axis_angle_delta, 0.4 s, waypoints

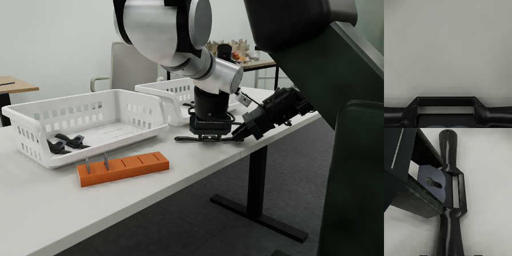R 97 -65 18, 61 53 -59, 65 -76 0, 24. L 144 7 25, 37 -42 -83, -75 -66 0, 43. Camera -387 640 307, 66 -69 -30, -73 -69 0

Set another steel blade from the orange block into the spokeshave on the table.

right position: 0.1 0.0 0.0; rotation: 0.83 0.37 0.41 0.2; gripper: 0.0
left position: 0.1 -0.1 -0.2; rotation: -0.15 0.85 -0.51 0.3; gripper: 0.0
